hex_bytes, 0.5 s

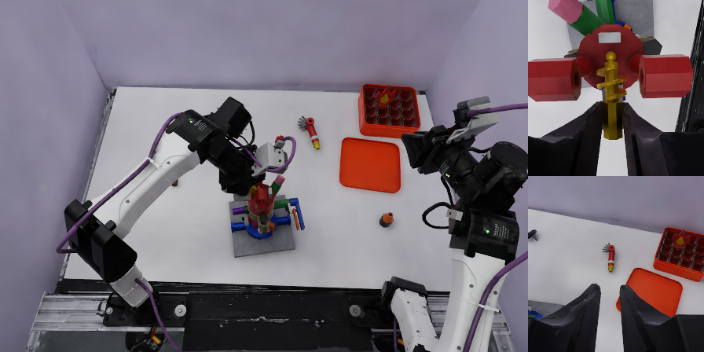R 296 563 427, -31 12 94, 95 8 30, 17. L -40 736 404, 51 86 0, 4 -3 -100, 17. Camera 965, 0 86 51, 100 0 0

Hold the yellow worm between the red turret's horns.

800800800800800800CD67FC7FF805800800800FFF
